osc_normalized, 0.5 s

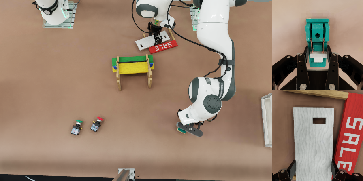R 171 141 15, 2 -8 -100, 90 43 -2, 74. L 708 312 30, 0 0 -100, -43 -90 0, 45. Camera 891 38 1033, -34 -1 -94, -1 100 0

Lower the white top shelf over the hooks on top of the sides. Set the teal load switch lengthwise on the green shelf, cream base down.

[0.353, -0.092, 0.441, 0.021, 0.111, -0.128, 0.25, -0.355, -0.032, 0.381, -0.053, 0.081, -0.272, 0.88]
